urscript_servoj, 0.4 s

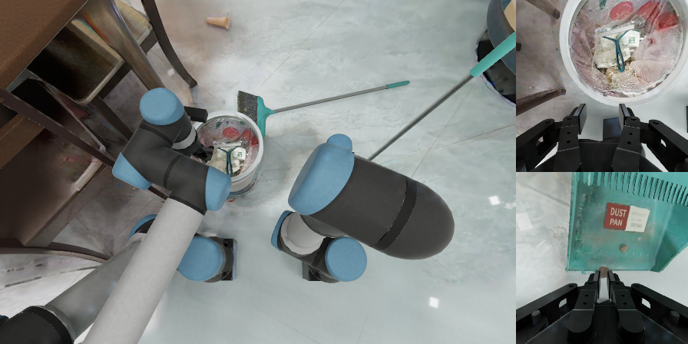R joints -207 -85 153 -149 -107 -11, 246 -257 126, -26 -20 -94, -22 -94 26, 10. L joints -204 -125 128 -94 -90 -14, 284 222 395, 2 -1 -100, -18 -98 0, 42. Camera -5 29 1139, 31 1 -95, 0 -100 -1
servoj([-3.6106, -1.4843, 2.6748, -2.6082, -1.8701, -0.1862]) # right
rq_move(224) # right
servoj([-3.5604, -2.1887, 2.2414, -1.6403, -1.5676, -0.2399]) # left
rq_move(129) # left

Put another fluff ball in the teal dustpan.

servoj([-3.7059, -1.1228, 2.7010, -3.0005, -1.8932, -0.3702]) # right
rq_move(223) # right
rq_move(130) # left
